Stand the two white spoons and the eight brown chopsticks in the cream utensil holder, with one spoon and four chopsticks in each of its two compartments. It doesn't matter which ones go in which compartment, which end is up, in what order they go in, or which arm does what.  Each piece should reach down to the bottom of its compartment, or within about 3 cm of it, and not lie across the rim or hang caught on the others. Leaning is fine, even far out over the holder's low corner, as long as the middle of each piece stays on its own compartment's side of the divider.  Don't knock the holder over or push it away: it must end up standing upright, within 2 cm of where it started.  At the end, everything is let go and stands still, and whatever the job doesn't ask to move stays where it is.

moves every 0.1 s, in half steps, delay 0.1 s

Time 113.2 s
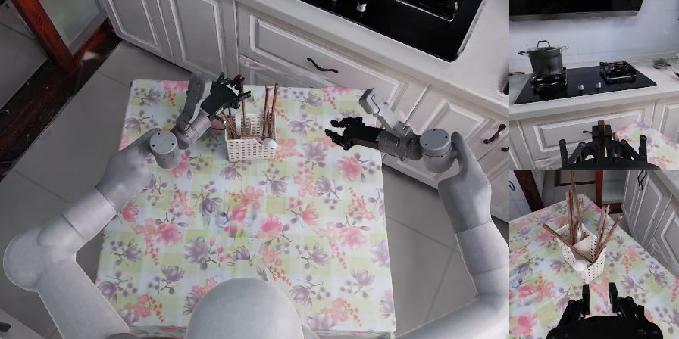C567 R545736380428549549557500582024e612710270 L489723408564505577577499436007e393714299

L500556500
L502554498
L500546498
L500540500
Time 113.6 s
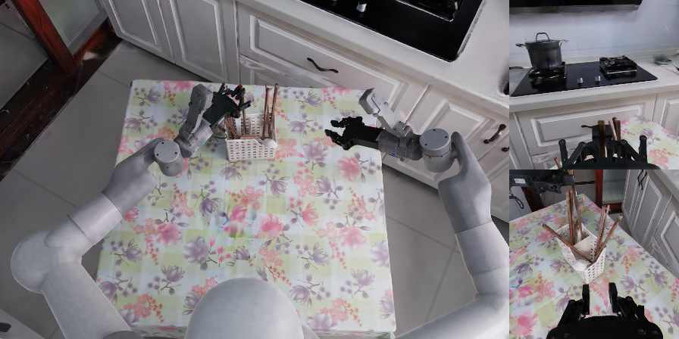C567 R545736380428549549557500582024e612710270 L489733408563505577577498437007e394720299

L500524500
L502520500
L500520500
L500518500
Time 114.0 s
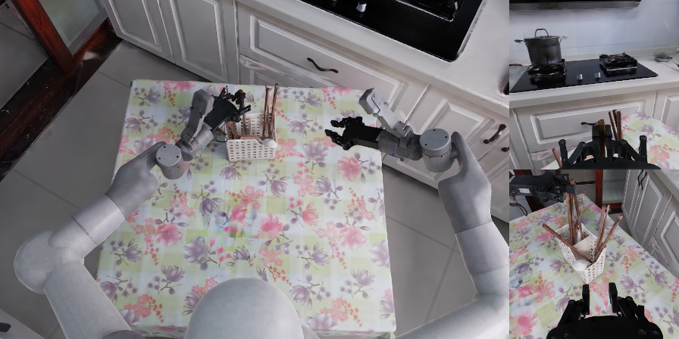C567 R545736380428549549557500582024e612710270 L489738408563505577577498437007e395722299

L500514500
L502514500
L500512498
L500512498
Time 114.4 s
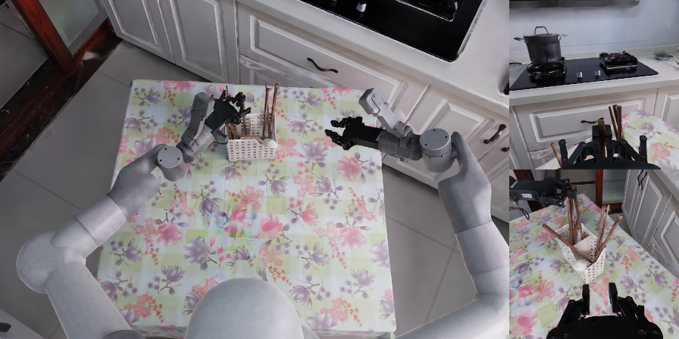C567 R545736380428549549557500582024e612710270 L490741408563505577577498437007e395723299

L500512500
L500514500
L500514500
L500512500e502514498
